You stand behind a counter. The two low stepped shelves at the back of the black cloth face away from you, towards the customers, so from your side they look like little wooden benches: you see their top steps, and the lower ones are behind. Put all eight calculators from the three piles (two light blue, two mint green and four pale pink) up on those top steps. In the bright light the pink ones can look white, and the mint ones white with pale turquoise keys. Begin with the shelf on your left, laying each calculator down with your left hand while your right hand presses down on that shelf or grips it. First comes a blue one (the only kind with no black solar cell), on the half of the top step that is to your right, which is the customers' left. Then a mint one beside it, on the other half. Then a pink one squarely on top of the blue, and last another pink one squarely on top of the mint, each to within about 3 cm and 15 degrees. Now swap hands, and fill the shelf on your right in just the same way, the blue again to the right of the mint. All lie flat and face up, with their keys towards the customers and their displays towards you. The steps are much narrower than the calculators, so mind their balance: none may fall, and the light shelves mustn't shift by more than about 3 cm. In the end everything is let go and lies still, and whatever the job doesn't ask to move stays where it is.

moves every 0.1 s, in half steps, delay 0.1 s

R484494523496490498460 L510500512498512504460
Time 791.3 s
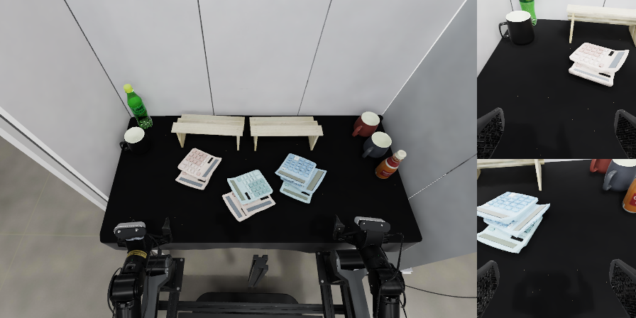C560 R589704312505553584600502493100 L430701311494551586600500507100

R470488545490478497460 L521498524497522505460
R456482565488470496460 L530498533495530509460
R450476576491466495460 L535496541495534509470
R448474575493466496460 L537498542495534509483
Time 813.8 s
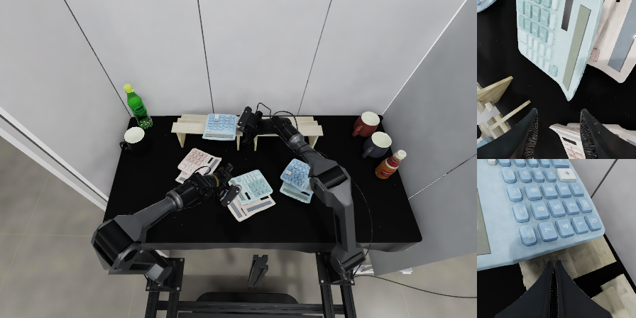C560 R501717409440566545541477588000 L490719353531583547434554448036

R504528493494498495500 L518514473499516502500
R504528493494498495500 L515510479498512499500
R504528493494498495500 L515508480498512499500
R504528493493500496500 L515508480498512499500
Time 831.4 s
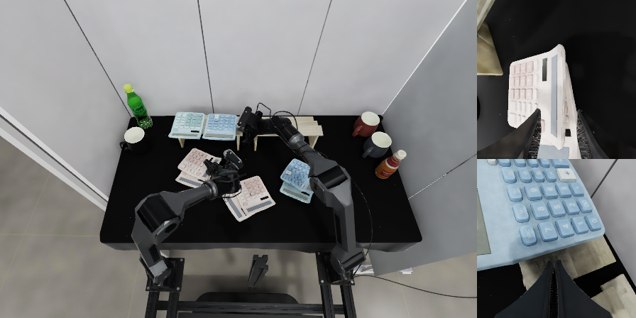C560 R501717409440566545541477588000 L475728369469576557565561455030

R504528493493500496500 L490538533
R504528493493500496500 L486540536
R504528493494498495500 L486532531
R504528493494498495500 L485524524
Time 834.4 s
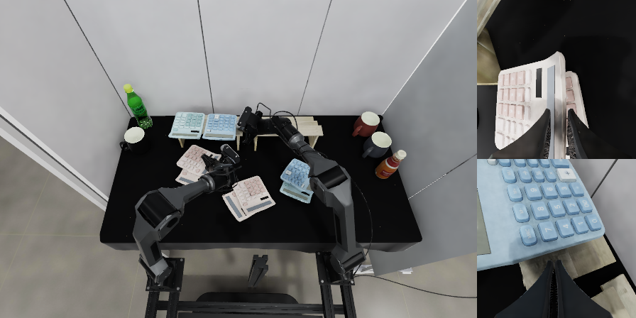C560 R501717409440566545541477588000 L473729376471576558566559454013

R504528493494498495500 L502490501
R504528493494498495500 L502496501
R504528493494498495500
R504528493494498495500
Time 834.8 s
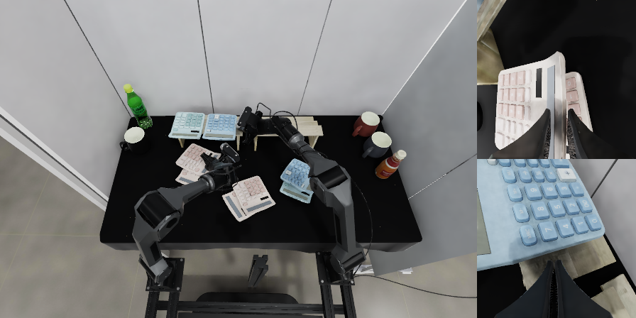C560 R501717409440566545541477588000 L473727376471576558566560455013

R504528493493498496500
R504528493493498496500 L502474479496508498490
R504528493493500496500 L502450456491516495490
R504528493494498495500 L501422428486528493490
R504528493494498495500 L498414411482536491490
R504528493494498495500 L496412406481542488490
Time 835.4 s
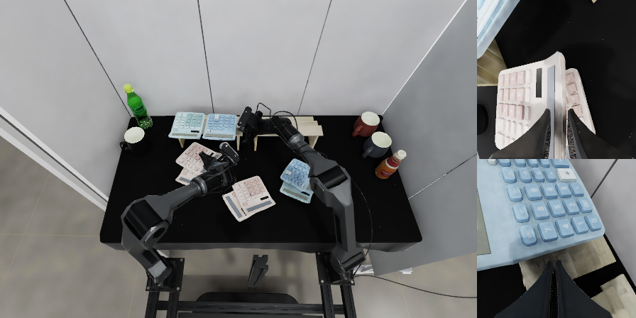C560 R501717409440566545541477588000 L474714368483579558563555445013

R504528493493500496500 L497414409482544486490
R504528493493500496500 L498418420487546486490
R504528493494498495500 L501422433489546486490
R504528493494498495500 L504424462497548489490
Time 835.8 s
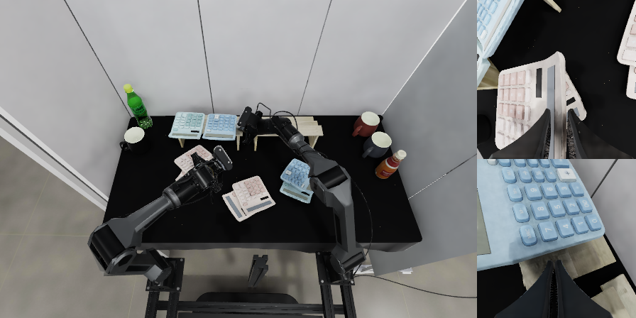C560 R501717409440566545541477588000 L473701356500584554552546428013

R504528493494498495500 L506426485501548489490
R504528493494498495500 L508442520505548496490
R504528493494498495500 L512456547505546498490
R504528493494498495500 L518478570505542498490
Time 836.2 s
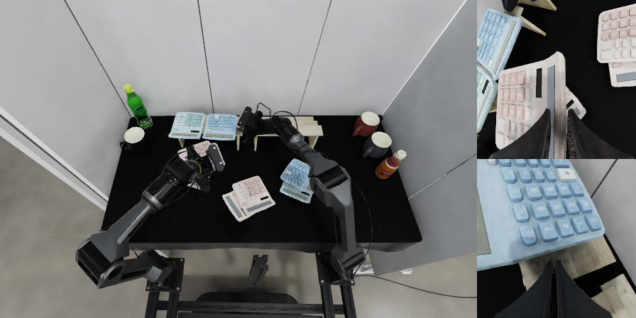C560 R501717409440566545541477588000 L473689354518584551534544417013

R504528493494498495500 L523498586503536499490
R504528493493498496500 L526510585503530499490
R504528493493498496500 L524514589504526497490
R504528493494498495500 L522516592505524494490
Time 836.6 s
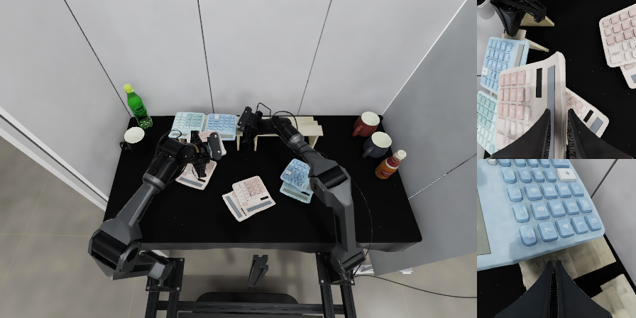C560 R501717409440566545541477588000 L476689366527585545513543411013

R504528493494498495500 L521518599505522494490
R504528493494498495500 L517514576505516494490
R504528493493500496500 L516514578506516492490
R504528493493500496500 L515514580506516492490
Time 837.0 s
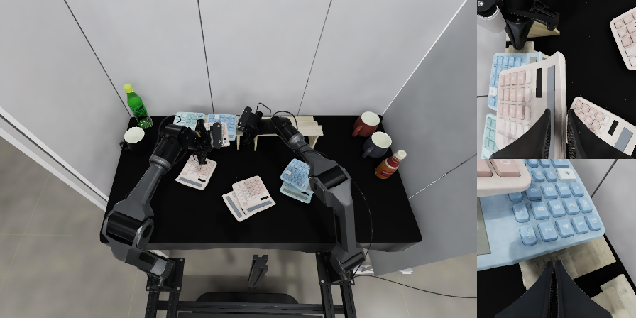C560 R501717409440566545541477588000 L478692378533584542503544410013

R504528493494498495500 L514516582508516493490
R504528493494498495500 L512516573507512495490
R504528493494498495500 L509512552505508494490
R504528493494498495500 L508508545505506494490
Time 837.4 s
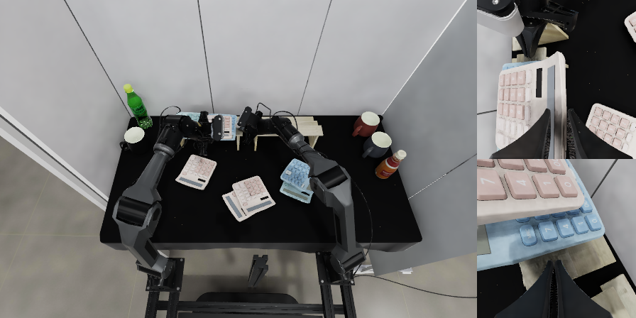C560 R501717409440566545541477588000 L479694387538583541496545411013

R504528493494498495500 L507506539506504492490
R504528493494498495500 L505506539504504493490
R504528493493498496500 L504508536504502493490
R504528493493498496500 L505506534504502493490
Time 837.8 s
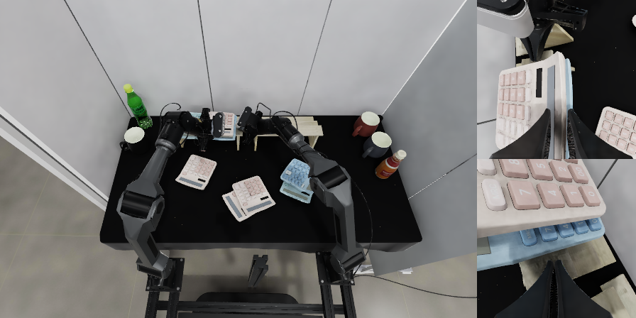C560 R501717409440566545541477588000 L480695392541582540492547412013

R504528493493500496500 L504508531504502493490
R504528493494498495500 L504506531504502493490
R504528493494498495500 L502506530503502495490
R504528493494498495500 L503504524503500495490
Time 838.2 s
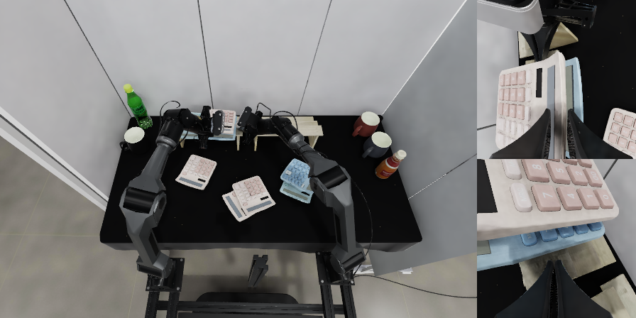C560 R501717409440566545541477588000 L480696395543581540490549413013

R504528493493500496500 L503504517
R504528493493500496500 L501504512501498494490
R504528493494498495500 L501504512501496494490
R504528493494498495500 L501504512501496494490
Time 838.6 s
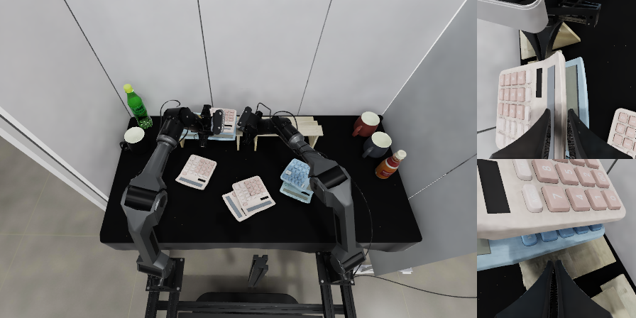C560 R501717409440566545541477588000 L481696396543581540489549413013

R504528493494498495500 L501504512
R504528493494498495500 L500504509
R504528493494498495500 L499502506
R504528493494498495500
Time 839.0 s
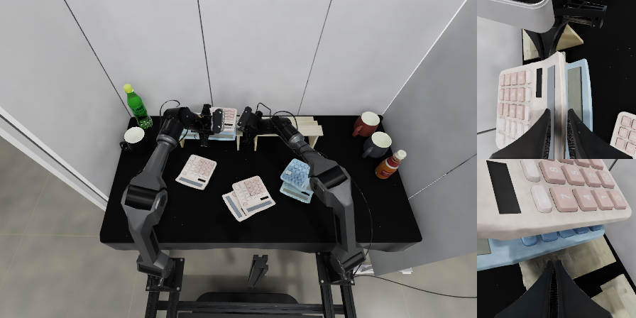C560 R501717409440566545541477588000 L481696398544579541492550414013

R504528493493498496500
R504528493493498496500
R504528493494498495500
R504528493494498495500 L503514504503500499490
R504528493494500495500 L503522508504498500490
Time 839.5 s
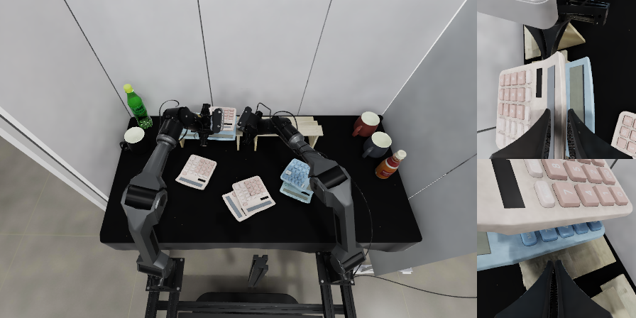C560 R501717409440566545541477588000 L481697398544579542492550414013

R504528493493500496500 L503522508507498499490
R504528493494498495500 L502516505507500499490
R504528493494498495500 L503512504
R504528493494498495500 L504506502
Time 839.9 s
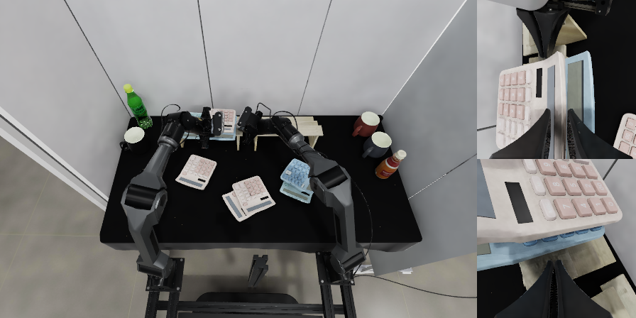C560 R501717409440566545541477588000 L480702399544579543494551414013

R504528493494498495500 L503504499
R504528493494498495500 L501506498
R504528493494498495500
R504528493494498495500 L502498496
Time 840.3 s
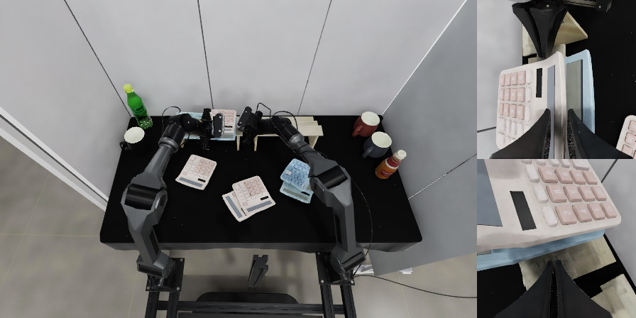C560 R501717409440566545541477588000 L481704400545577545494553415013

R504528493493498496500 L501496494
R504528493494498495500 L501496494
R504528493494500495500 L501496494499502502514
R504528493494498495500 L501498494499502502509
R504528493494498495500 L501498494500502500506
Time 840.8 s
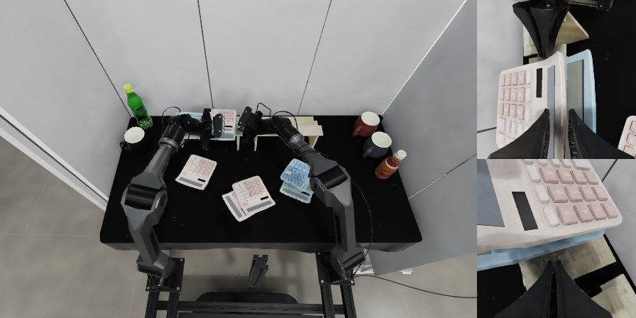C560 R501717409440566545541477588000 L481704400545577545494553415022

R504528493494498495500 L501498494
R504528493493498496500 L500500496
R504528493494498495500 L502502496
R504528493494498495500 L501504498
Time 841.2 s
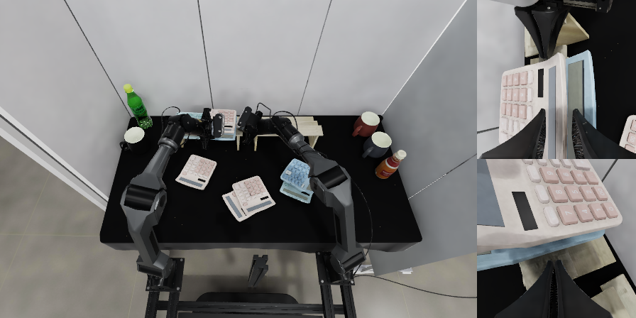C560 R501717409440566545541477588000 L481703400545577545494553416021

R504528493494498495500 L499500497497500501506
R504528493493498496500 L497496496497500501506
R504528493493500496500 L496494498
R504528493494498495500 L497494501
R504528493494498495500 L496492503
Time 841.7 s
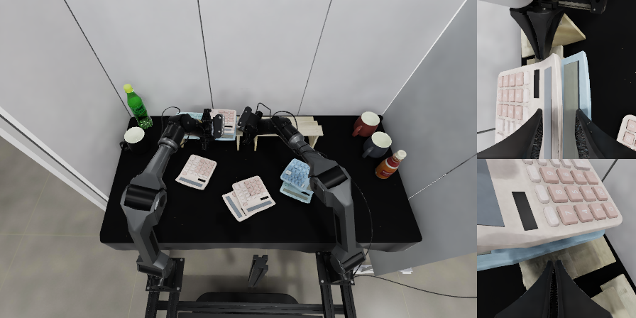C560 R501717409440566545541477588000 L481703399545578544493552415027

R504528493493498496500 L497492505
R504528493493500496500 L497492505
R504528493494498495500 L497494505
R504528493494498495500 L496496503
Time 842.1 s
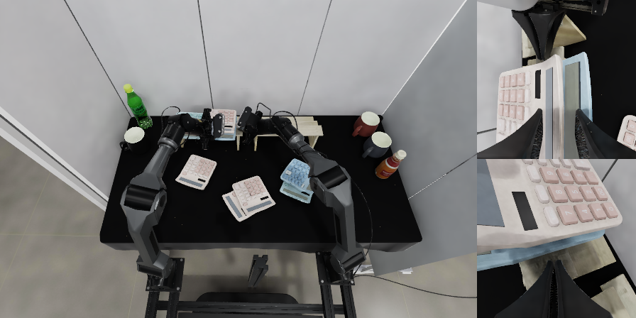C560 R501717409440566545541477588000 L481702399545578544493552415027

R504528493493498496500 L496500503
R504528493493500496500
R504528493494498495500
R504528493494498495500
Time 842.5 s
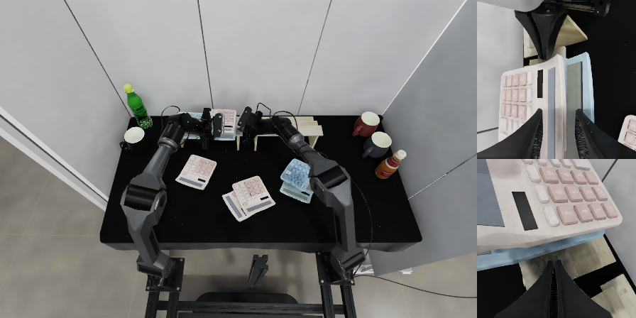C560 R501717409440566545541477588000 L481702399545578544493553415027

R504528493493498496500
R504528493493500496500 L489486490
R504528493494498495500 L481470479
R504528493494498495500 L466468458504498509500
R504528493493498496500 L454472440506494519500
R504528493493498496500 L463488450504494518500
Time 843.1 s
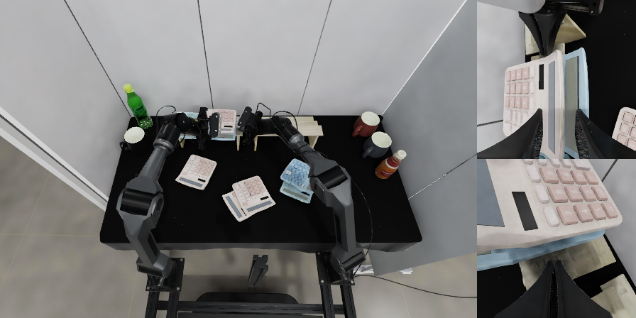C560 R501717409440566545541477588000 L476697394541578546492554416027

R504528493494498495500 L469516450505494521500
R504528493494498495500 L472540445506494523500
R504528493494500495500 L471552438509492527500
R504528493493500496500 L479536458511494519500
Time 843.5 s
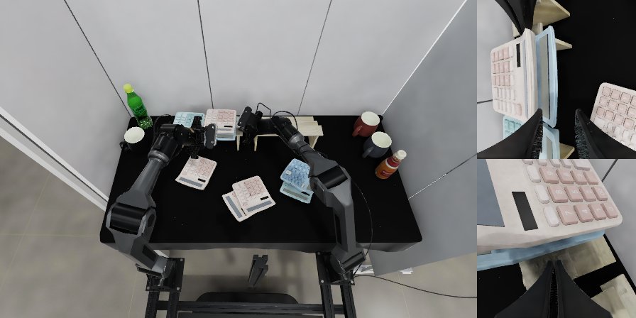C560 R501717409440566545541477588000 L470701384528582549488554416027

R504528493493498496500 L479536462511496517500
R504528493494498495500 L476544459511496517500
R504528493494498495500 L475554449511496519500
R504528493494498495500 L481544459511498514500
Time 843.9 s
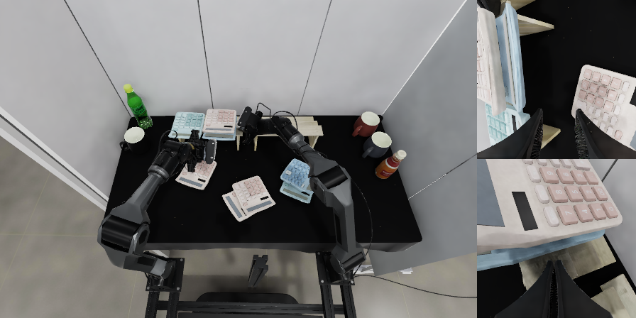C560 R501717409440566545541477588000 L465708376518583553485556418027

R504528493493498496500 L480544460511500514500
R504528493493498496500 L477548457511502513500
R504528493493498496500 L474556451511502514500
R504528493494498495500 L482544461508502511500
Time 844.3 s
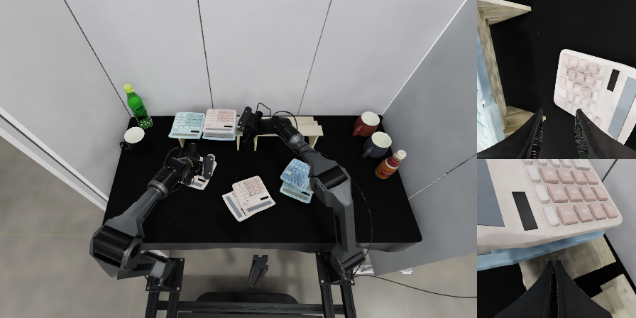C560 R501717409440566545541477588000 L460716368510581557482558421027

R504530493494498495500 L482544461509504509500
R504528493494498495500 L481544459509506509500
R504528493493500496500 L480548456507506508500
R504528493493500496500 L482542461505506507500
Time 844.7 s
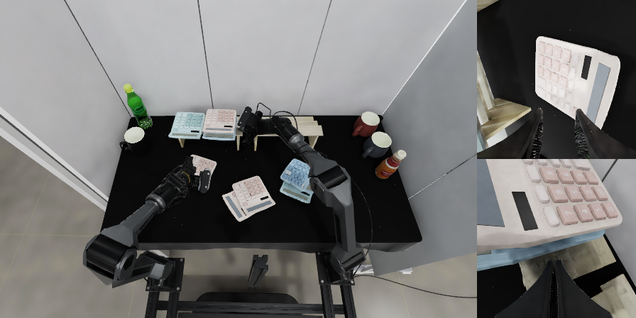C560 R501717409440566545541477588000 L455723362505580560478559423027

R504528493493498496500 L490528475504506505500
R504528493494498495500 L495522479504506502500
R504528493494498495500 L497522480504506502500
R504528493494498495500 L495522479502506501500
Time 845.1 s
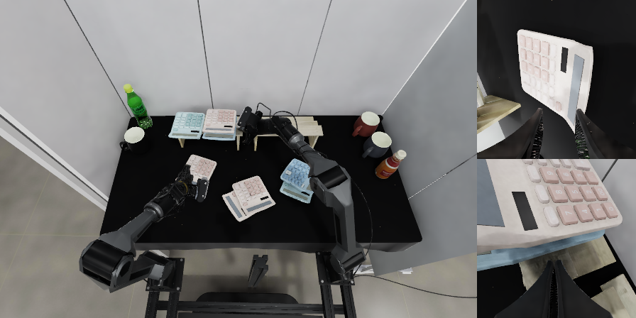C560 R501717409440566545541477588000 L452727358503579561475560424027

R504528493493498496500 L496520482
R504528493493500496500 L497518483502506501500
R504528493494500495500 L497516485
R504530493494498495500 L497516485
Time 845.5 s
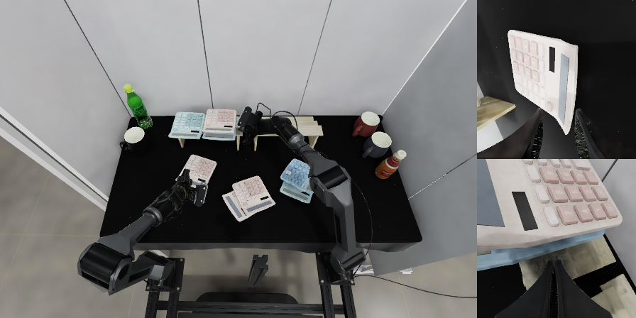C560 R501717409440566545541477588000 L451729355503579562473560425027

R502528492494498495500 L497516485502504501500
R504528493494498495500 L499514488
R504528493493498496500 L500510491
R504528493494498495500 L503508495
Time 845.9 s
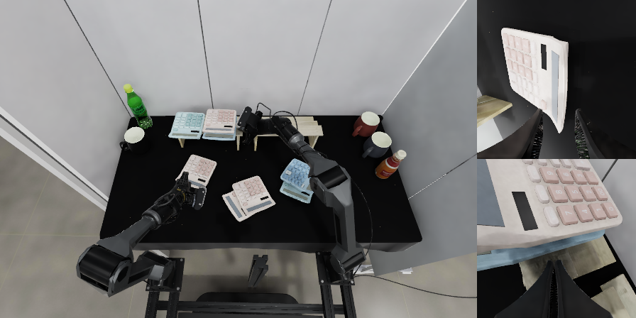C560 R501717409440566545541477588000 L450731354503578562472561425027

R504528493494498495500 L505506494
R504528493493500496500 L505506494
R504528493493498496500 L504506493
R504528493494498495500 L502506496
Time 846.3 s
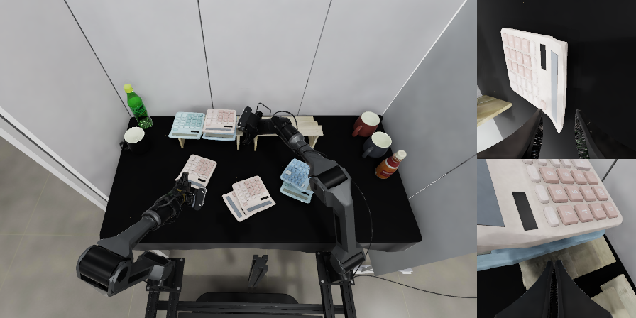C560 R501717409440566545541477588000 L450731354503578562472561425027

R504528493494498495500 L501504498
R504528493494498495500 L503502499
R504528493493500496500
R504528493493500496500
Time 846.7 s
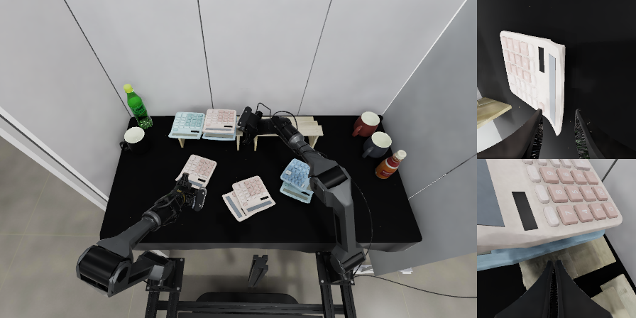C560 R501717409440566545541477588000 L450731354504578562472561426027

R504528493493498496500 L500516513
R504528493494498495500 L502532526
R504528493494498495500 L505544534
R504528493494498495500 L506548537
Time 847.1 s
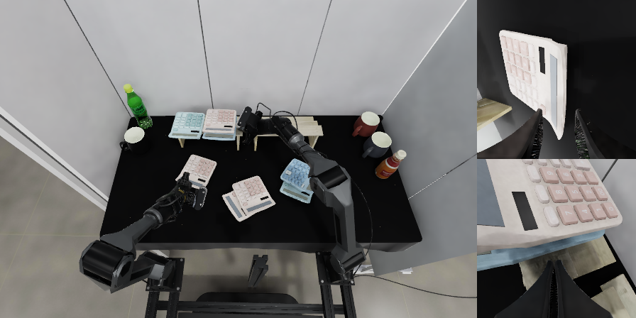C560 R501717409440566545541477588000 L451735357504578563471561426027

R504528493493498496500 L504540531
R504528493493498496500 L504530527
R504528493493500496500 L502516519
R504528493494498495500 L503506513
